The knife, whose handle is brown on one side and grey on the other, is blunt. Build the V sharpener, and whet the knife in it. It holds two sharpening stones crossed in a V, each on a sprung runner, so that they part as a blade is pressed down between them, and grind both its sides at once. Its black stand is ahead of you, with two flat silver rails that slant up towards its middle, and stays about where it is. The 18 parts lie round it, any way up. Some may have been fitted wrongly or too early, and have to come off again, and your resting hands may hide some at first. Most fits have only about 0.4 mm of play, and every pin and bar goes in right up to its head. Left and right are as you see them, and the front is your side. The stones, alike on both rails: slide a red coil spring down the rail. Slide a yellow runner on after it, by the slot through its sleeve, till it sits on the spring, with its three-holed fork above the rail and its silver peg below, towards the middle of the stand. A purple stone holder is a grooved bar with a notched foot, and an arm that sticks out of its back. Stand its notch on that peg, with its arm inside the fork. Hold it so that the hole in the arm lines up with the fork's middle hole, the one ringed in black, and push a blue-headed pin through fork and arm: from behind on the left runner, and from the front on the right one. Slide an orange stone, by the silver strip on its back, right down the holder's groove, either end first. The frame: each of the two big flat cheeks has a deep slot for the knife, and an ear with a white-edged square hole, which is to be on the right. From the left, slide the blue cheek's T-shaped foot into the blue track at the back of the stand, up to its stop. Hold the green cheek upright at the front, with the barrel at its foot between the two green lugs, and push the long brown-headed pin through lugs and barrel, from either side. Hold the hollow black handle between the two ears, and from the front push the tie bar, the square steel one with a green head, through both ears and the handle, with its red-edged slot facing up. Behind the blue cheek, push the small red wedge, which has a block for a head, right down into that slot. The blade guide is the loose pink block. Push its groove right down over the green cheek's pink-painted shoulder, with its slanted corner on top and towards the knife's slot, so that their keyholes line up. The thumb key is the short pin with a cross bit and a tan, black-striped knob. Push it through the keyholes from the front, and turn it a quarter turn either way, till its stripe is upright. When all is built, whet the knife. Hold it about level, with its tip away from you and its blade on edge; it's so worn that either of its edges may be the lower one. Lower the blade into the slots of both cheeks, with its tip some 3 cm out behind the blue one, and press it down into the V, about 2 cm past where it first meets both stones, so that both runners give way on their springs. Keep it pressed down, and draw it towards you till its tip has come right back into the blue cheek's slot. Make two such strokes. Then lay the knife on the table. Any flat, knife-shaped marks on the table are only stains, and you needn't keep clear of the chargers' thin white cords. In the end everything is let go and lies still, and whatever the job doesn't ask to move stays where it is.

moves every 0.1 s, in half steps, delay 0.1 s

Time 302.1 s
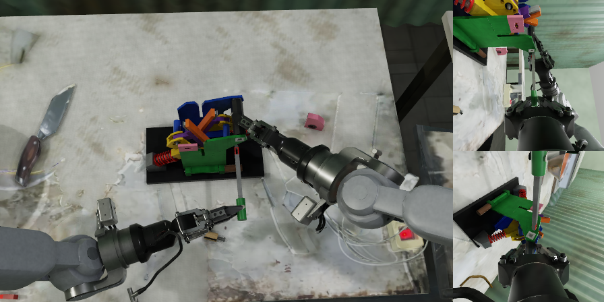C569 R502709349435537566450414499022e626637266 L509707304595498532498400498016e380636277

L505504509e512498514
L499502504e509496510
L498502502
L498502502
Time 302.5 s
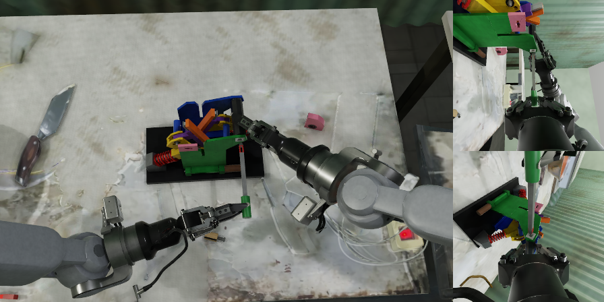C569 R502709349435537566450414499022e626637266 L511707305595497532498400498016e382637280

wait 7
L499498504
L499498504
L499498506
L501500508
L500500510
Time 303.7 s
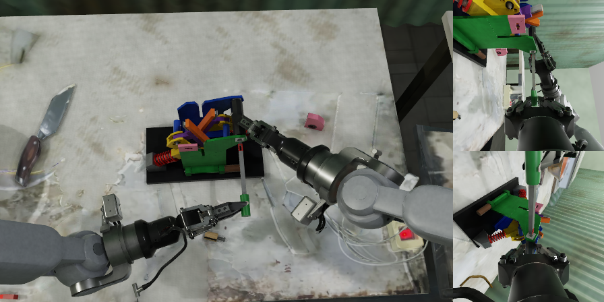C569 R502709349435537566450413499022e626637266 L510707306595498532498400498016e382637280

L500498510
L500498510
L500498510
L500498510
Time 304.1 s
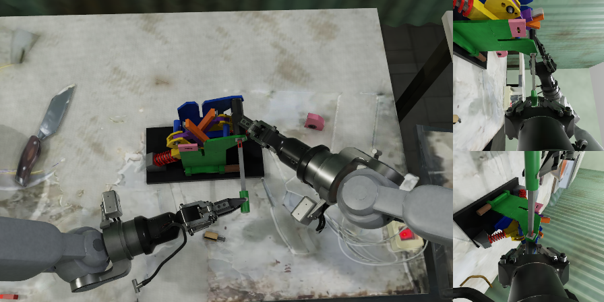C569 R502709349435537566450413499022e626637266 L510707307595498532498400498016e383636280

L500498512
L502498513
L500498512
L500498510
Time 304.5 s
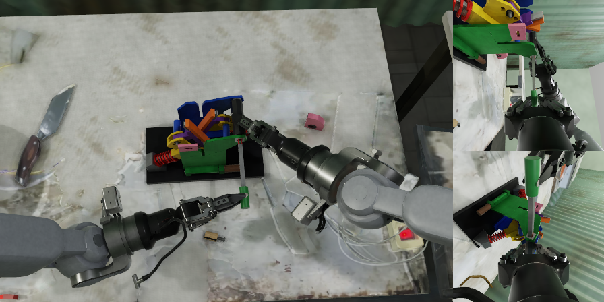C569 R502709349435537566450414499022e626637266 L510707309595498532498400498016e383636281

L500500510
L500500510
L499498506
L500498502
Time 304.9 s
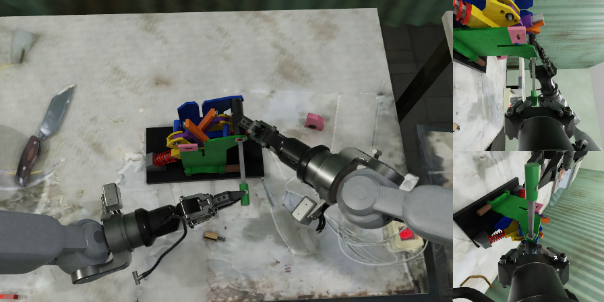C569 R502709349435537566450414499022e626637266 L510707311595498532498400498016e383636281

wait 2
L501498508
L499498516
L500500522
L500500524
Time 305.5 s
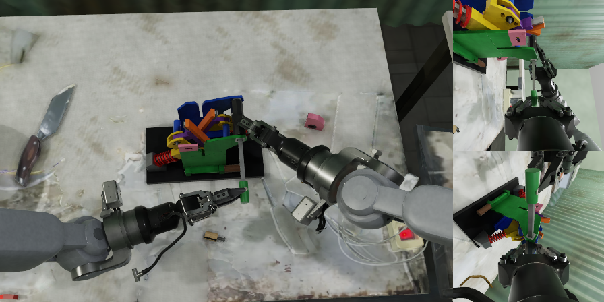C569 R502709349435537566450414499022e626637266 L510707312595498532498400498016e384636281

L500498524
L500498524
L500498526
L497498528e497506495
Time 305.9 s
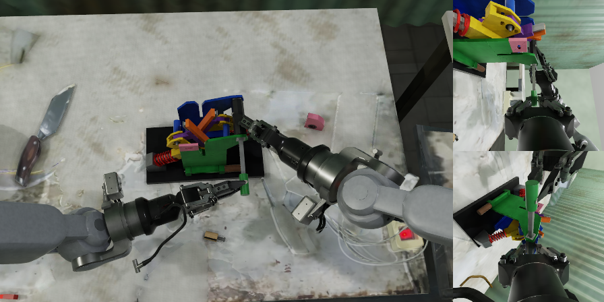C569 R502709350435537566450414499022e626637266 L510707316595498531498400499016e384636282

L497498520e495506493
L496498510
L499500506
L499500506
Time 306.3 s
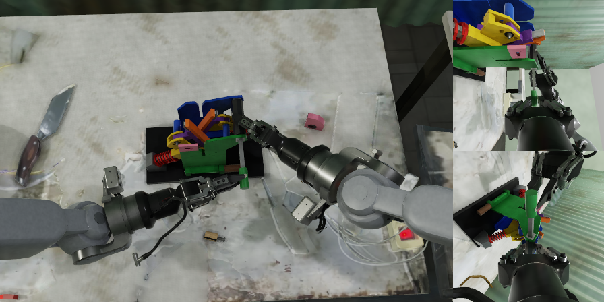C569 R502709349435537566450414499022e626637266 L510707318595498532498400498016e384636282

L499500504
L497500504
L497500504
L499500504
L499500504
L499500504
L497500504
L497500504
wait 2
R500500500500500500515
R500500500500500500515
R500500500500500500513
R502502502500500500505
hold
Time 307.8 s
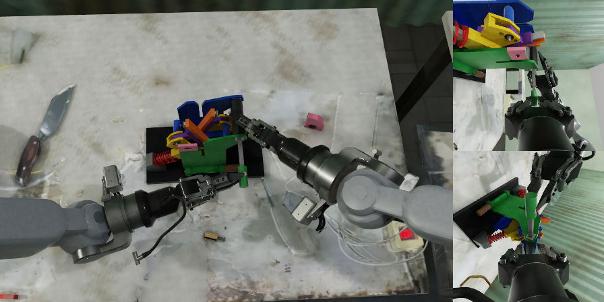C569 R502709349434537566450413499035e626637266 L510707319595498532498400498016e384636282

hold
R504502503
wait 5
R510496491
R517492483
R525482474501498496477
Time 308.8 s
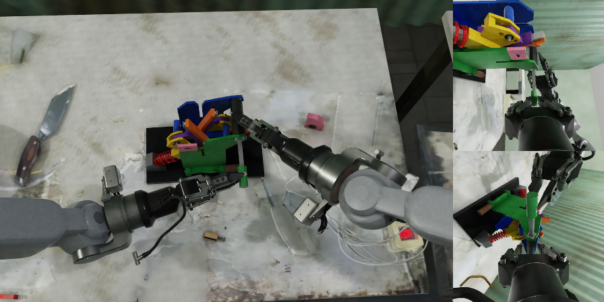C569 R503709349435537566450413499036e627636264 L510707319595498532498400498016e384636282

R525470470503496492477
R515462482510484475483
R499460494513470460500
R492454513521458451500
